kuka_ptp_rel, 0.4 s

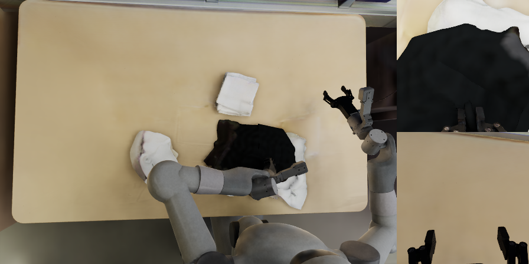R joints 14 49 -13 -95 50 43 3, 570 -320 188, 78 22 -58, 26 -97 -1, 71. L joints -70 20 106 -115 -95 39 45, 284 -94 94, 29 -42 -86, -91 -40 -11, 12. Camera 375 357 1403, 3 -11 -99, 0 -99 11

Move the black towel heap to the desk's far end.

L: PTP_REL {A1 -1.86, A2 0.69, A3 -2.19, A4 -2.47, A5 -4.03, A6 1.83, A7 2.07}
L: GRIP(0.0)
